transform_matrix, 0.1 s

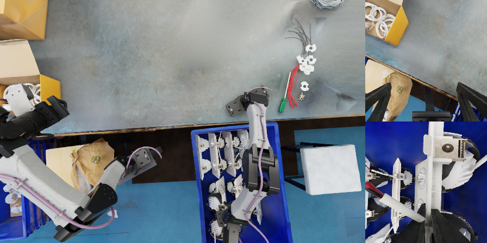R -462 39 274, -43 17 -89, 36 93 1, 5. L 274 358 634, 47 -1 -88, 2 -100 2, 90. Camera -2 0 1179, 8 0 -100, -48 -88 -4
right matrix: -0.832 0.355 -0.425 -0.462 0.310 0.935 0.174 0.039 0.459 0.013 -0.888 0.274; gripper: 0.005
left matrix: 0.881 0.015 0.473 0.274 0.022 -1.000 -0.009 0.358 0.473 0.018 -0.881 0.634; gripper: 0.090

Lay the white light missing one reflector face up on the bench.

right matrix: -0.775 0.458 -0.436 -0.450 0.378 0.888 0.261 0.040 0.507 0.038 -0.861 0.322; gripper: 0.000
